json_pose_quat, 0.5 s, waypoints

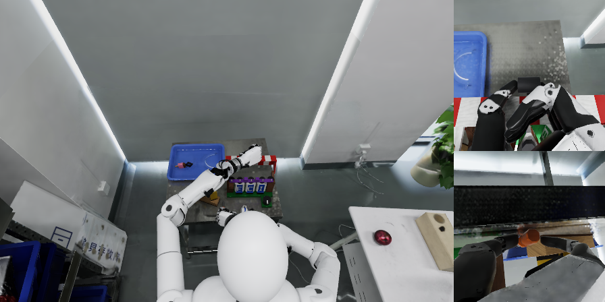R 427 68 10, 74 31 -59, -28 95 14, 25, tips -5 112 211, -5 155 204, -15 117 145, -33 120 143, -51 125 142. L 658 -75 209, 58 -4 -81, -2 -100 3, 30, tips 86 100 177, 88 160 182, 74 120 126, 90 121 117, 107 125 111. Camera -59 52 1117, 62 -1 -78, -1 -100 0
{"right": {"position": [0.427, 0.068, 0.010], "rotation": [0.434, -0.099, 0.887, 0.126], "gripper": 0.025, "thumb": [-0.005, 0.112, 0.211], "index": [-0.005, 0.155, 0.204], "middle": [-0.015, 0.117, 0.145], "ring": [-0.033, 0.120, 0.143], "little": [-0.051, 0.125, 0.142]}, "left": {"position": [0.658, -0.075, 0.209], "rotation": [0.016, 0.952, -0.007, 0.307], "gripper": 0.030, "thumb": [0.086, 0.100, 0.177], "index": [0.088, 0.160, 0.182], "middle": [0.074, 0.120, 0.126], "ring": [0.090, 0.121, 0.117], "little": [0.107, 0.125, 0.111]}}

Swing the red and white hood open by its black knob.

{"right": {"gripper": 0.032, "thumb": [-0.005, 0.113, 0.211]}, "left": {"position": [0.663, -0.076, 0.204], "rotation": [0.017, 0.950, -0.007, 0.313], "gripper": 0.050, "thumb": [0.086, 0.095, 0.177], "index": [0.088, 0.165, 0.183]}}
